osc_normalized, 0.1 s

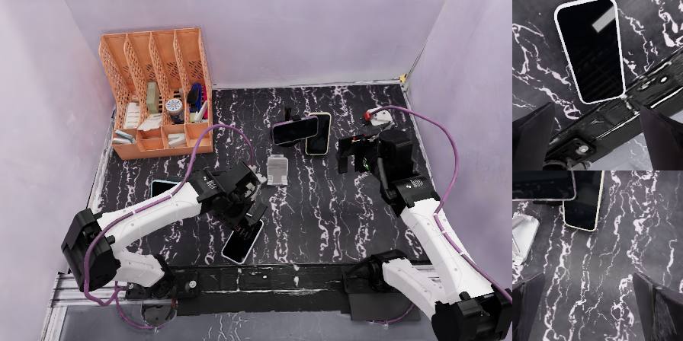R 300 -237 223, 87 19 -45, 22 -97 1, 87. L 137 86 113, 16 -26 -95, -62 -78 11, 84. Camera -183 17 957, 50 1 -86, -2 -100 -3

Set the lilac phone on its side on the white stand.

[0.000, 0.000, 0.000, 0.000, 0.000, 0.000, -1.00, -0.052, -0.006, -0.051, 0.028, 0.010, 0.002, -1.00]
